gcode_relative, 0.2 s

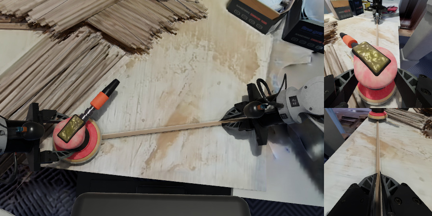R 253 -157 10, -10 70 -71, 99 15 0, 11. L 201 207 62, 11 -73 -67, -99 -15 0, 64. Camera 110 -3 815, 21 1 -98, 3 -100 0

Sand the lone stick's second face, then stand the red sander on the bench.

T1 G91 G1 X0.0 Y0.0 Z0.0 A0.0 B0.0 C0.0 S0.0
T2 G91 G1 X-0.9 Y2.6 Z-1.9 A0.0 B0.0 C0.0 S22.7
